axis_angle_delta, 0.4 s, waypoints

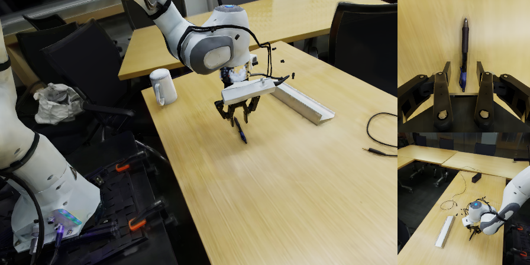R 536 43 42, 0 0 -100, 97 -23 0, 41. Camera 255 -492 556, 19 72 -66, 90 -40 -18

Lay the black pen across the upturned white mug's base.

position: 0.0 0.2 -2.9; rotation: -0.06 -0.02 -1.00 1.7; gripper: 4.2
